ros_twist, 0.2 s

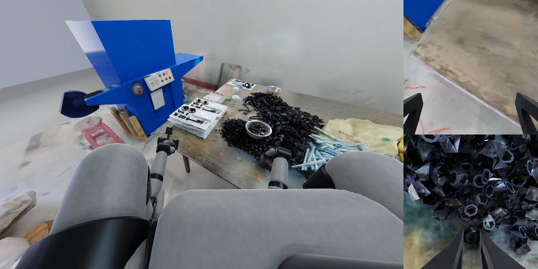R 427 -345 19, 28 -14 -95, -47 -88 -1, 15. L 592 294 70, 75 15 -65, 0 -97 -23, 89. Base. Camera 65 60 693, 70 0 -72, -1 -100 0

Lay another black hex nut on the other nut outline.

right_twist: {linear: {x: 0.001, y: 0.002, z: 0.000}, angular: {x: 0.01, y: -0.01, z: 0.00}}
right_gripper: {position: 0.000}
left_twist: {linear: {x: 0.000, y: 0.000, z: 0.000}, angular: {x: 0.00, y: 0.00, z: 0.00}}
left_gripper: {position: 0.089}
cmd_vel: {linear: {x: 0.000, y: 0.000}, angular: {z: 0.00}}
